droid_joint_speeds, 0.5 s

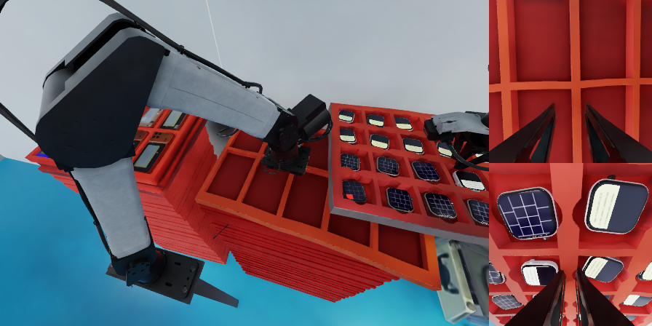R joints 0 113 88 -68 -5 -92, 355 -295 72, -7 9 -99, 100 3 -6, 18. L joints -42 111 66 -26 -13 -33, 328 64 11, 38 -4 -92, -12 -99 0, 43. Camera -19 30 465, 57 27 -77, 27 -95 -14

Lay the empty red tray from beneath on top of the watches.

[-0.01, 0.01, 0.02, -0.01, -0.01, -0.01, 1.00, -0.01, 0.03, 0.02, 0.01, 0.00, -0.01, 0.58]
